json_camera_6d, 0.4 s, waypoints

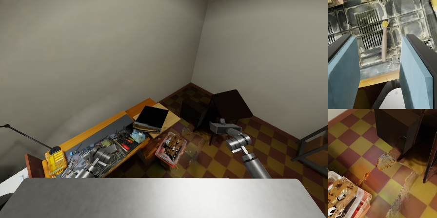R 383 110 809, -2 -12 99, 100 3 2, 82. L -395 328 805, -19 41 89, 87 -36 35, 24. Base. Camera 951, 1 -69 -73
{"right": {"position": [0.383, 0.110, 0.809], "rotation": [0.034, -0.992, -0.124, 0.999, 0.031, 0.024], "gripper": 0.082}, "left": {"position": [-0.395, 0.328, 0.805], "rotation": [-0.465, -0.837, 0.288, 0.865, -0.361, 0.349], "gripper": 0.024}, "base": [0.000, 0.000, 0.000]}

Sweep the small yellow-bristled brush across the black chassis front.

{"done": true}
